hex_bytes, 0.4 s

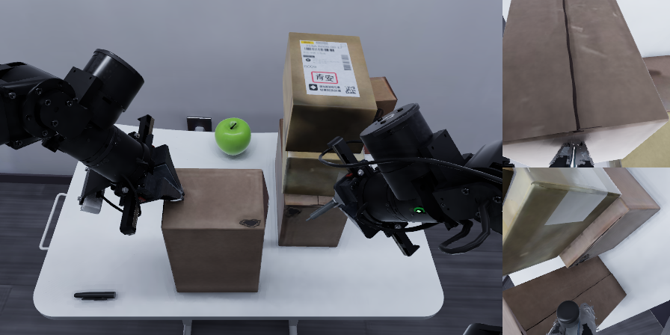R 137 467 338, -28 80 53, 58 58 -57, 9. L -95 474 350, 51 85 13, 1 -15 99, 0. Camera 698, 2 76 65, 100 -2 0

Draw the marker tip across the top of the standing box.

78A5CE77F9338E4609FFF8257F08108018277FEFFF
